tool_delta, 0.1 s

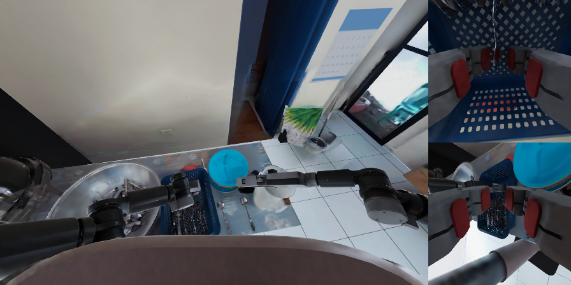R 120 630 280, -73 64 25, 68 70 20, 33. L -156 929 343, -3 98 21, -99 -1 -11, 34. Base. Head 0 50. Camera 943, 0 77 63, 100 0 0

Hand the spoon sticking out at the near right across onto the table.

R500500500500500500497 L498499500500500500502 B500500500
